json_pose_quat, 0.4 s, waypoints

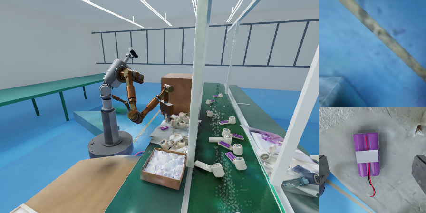R 453 -649 98, 4 -1 -100, 6 -100 1, 61. L 383 466 -339, 22 0 -98, 3 -100 0, 84. Base. Head -52 62. Camera -56 -1624 614, 39 86 -34, 91 -41 0
{"right": {"position": [0.453, -0.649, 0.098], "rotation": [0.007, 0.999, 0.028, 0.022], "gripper": 0.061}, "left": {"position": [0.383, 0.466, -0.339], "rotation": [0.001, 0.994, 0.013, 0.112], "gripper": 0.084}, "base": [0.000, 0.000, 0.000], "head": [-0.907, 1.081]}

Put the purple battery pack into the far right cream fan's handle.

{"right": {"position": [0.435, -0.640, 0.072], "rotation": [0.000, 0.998, 0.068, 0.001]}, "left": {"rotation": [0.001, 0.994, 0.013, 0.111]}, "base": [0.000, 0.000, -0.002]}
